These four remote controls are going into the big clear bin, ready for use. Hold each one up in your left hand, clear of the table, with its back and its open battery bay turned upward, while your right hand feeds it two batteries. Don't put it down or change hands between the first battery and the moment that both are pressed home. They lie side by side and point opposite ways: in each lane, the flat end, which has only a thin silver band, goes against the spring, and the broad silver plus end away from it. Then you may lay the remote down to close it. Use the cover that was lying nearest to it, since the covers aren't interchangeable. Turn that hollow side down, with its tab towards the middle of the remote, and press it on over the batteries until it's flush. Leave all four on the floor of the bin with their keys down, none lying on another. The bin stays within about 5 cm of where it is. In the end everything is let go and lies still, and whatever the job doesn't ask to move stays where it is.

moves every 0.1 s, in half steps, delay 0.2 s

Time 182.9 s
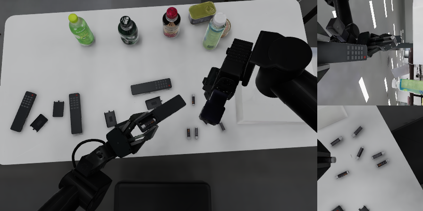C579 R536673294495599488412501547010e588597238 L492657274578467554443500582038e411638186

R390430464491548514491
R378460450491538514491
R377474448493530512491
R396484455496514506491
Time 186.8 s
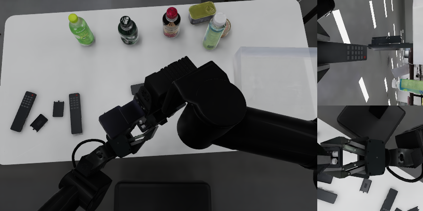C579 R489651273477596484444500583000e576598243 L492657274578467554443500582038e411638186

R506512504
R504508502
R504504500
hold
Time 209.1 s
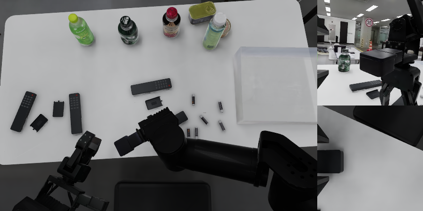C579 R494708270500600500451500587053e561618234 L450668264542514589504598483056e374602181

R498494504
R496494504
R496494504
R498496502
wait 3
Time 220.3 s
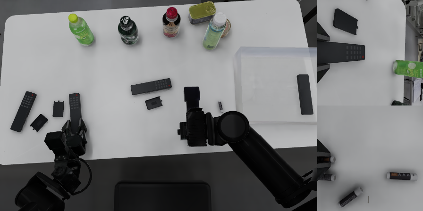C579 R523711269500600500600500504010e577630215 L420709279488553584599500514037e391625176

L500500500500500500485
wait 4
L502464500
L504426500
L510420501505516516490
L516434499506532532490
L530442496510544547490
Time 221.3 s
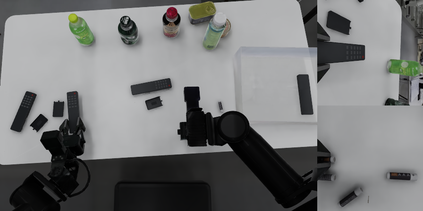C579 R523711269500600500600500504010e577630215 L421700279488552585599502513038e386620177

L540434500515552557490
L548442499519554563490
Re510492509 L550446501523554563490
R500466502512496503491e536490494 L552452501525550563490
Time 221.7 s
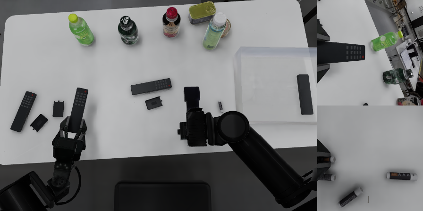C579 R523711269500600500600500504010e578630215 L428687278501542591590539481038e379611179

R502432506522492505491 L550452501529548564490
R500420508538470508491 L552454499533546562490
R499422512552448509491 L548456499535546564490
R497420514560428501491 L550458499539542564490
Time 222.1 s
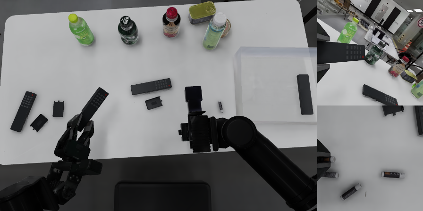C579 R523701270497599512599502511010e585628213 L439678278519528594550580466038e377607183

R497420514563418491491 L548458499543540562490
R495420514549418483491 L554464495545536558490
R497424514537420474491 L554468497549534559490e514520507
R495424522530418469491 L560474497553532557490
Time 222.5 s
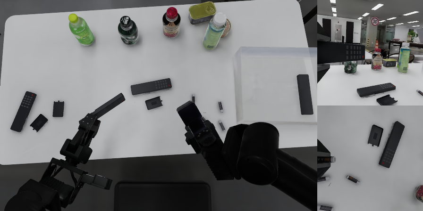C579 R523683275480585549575481563010e601617212 L451668277541511590490599492038e378608186

R497426518522418467491 L556480497557528555490
R491422520516418467491 L564484495559524551490
R487426519510418466491 L566482499564522549490
R467434516494420470491 L576486498568520546490
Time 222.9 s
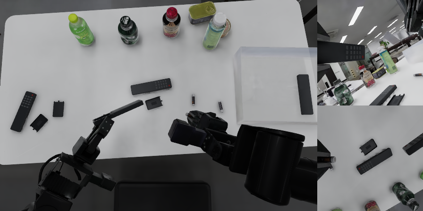C579 R521670279469582549528459587010e607602220 L462663276557498582457584533038e381612188

R482464509487452479491 L544492502541510524490
R469458514483448477491e463438548 L548494500541510522490
R448470497459436472491e428446566 L570486496562510533490
R430468504451436473491 L586488498568508532490
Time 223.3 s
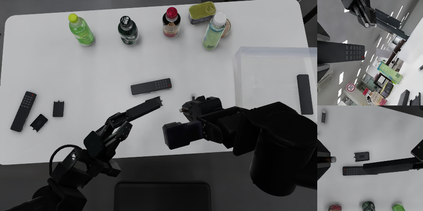C579 R515659281465590528476463590010e604583232 L474661274570485570444549567038e389620194

R429476508463466482491 L574490502553506521490
R432484504475492487491 L556492507537502512490
R458494496486498493491 L530492506520500505490e532520502
R486498499 L510494507e512510495
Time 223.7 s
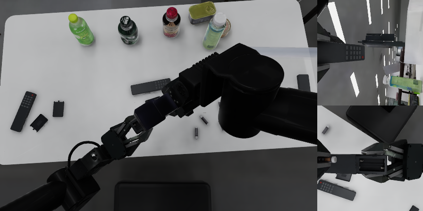C579 R502654281477597489444496583010e587576244 L489660273578473556443505582038e400628199

R504502498
R502502496
R502502496
R504502498
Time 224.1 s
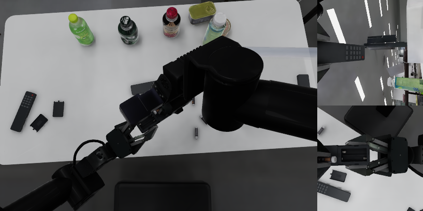C579 R498653281478597486443499582010e581575247 L492659274578471555442500582038e404630200

hold
hold
hold
hold
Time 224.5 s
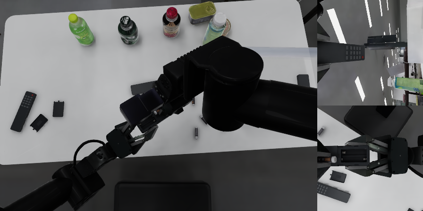C579 R498653281479597486443500582010e581575247 L492659274578471555442500582038e404630200

R483496487
R463490476
R451488471
R455488474
R467498482
R475508487502496502491
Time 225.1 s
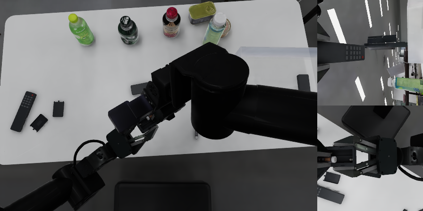C579 R493652276479597485444500583010e578575248 L492659274578471555442500582038e404630200

R486514491
R492516494
R494510496
R496506498
